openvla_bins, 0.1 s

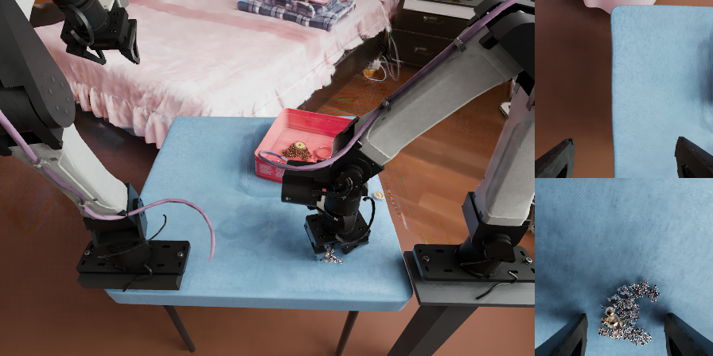R 128 147 635, 3 73 68, 97 -17 14, 50. L -289 -233 620, 5 32 95, 100 0 -5, 63. Camera 562, -3 -72 -69

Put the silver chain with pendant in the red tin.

127 128 128 128 127 129 88 128 128 128 128 128 128 181
